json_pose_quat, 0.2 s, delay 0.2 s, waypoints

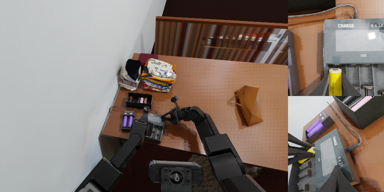R 530 -27 44, 11 88 -46, 76 -38 -53, 0. L 475 73 33, 55 -12 -83, -22 -97 -1, 17. Camera 0 48 871, 63 4 -77, 5 -100 -1
{"right": {"position": [0.530, -0.027, 0.044], "rotation": [0.448, -0.787, -0.335, -0.262], "gripper": 0.000}, "left": {"position": [0.475, 0.073, 0.033], "rotation": [0.028, 0.950, -0.108, 0.290], "gripper": 0.017}}

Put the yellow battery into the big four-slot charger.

{"right": {"position": [0.519, -0.034, 0.022], "rotation": [0.443, -0.801, -0.323, -0.240]}, "left": {"position": [0.481, 0.066, 0.025], "rotation": [0.025, 0.964, -0.110, 0.240], "gripper": 0.000}}
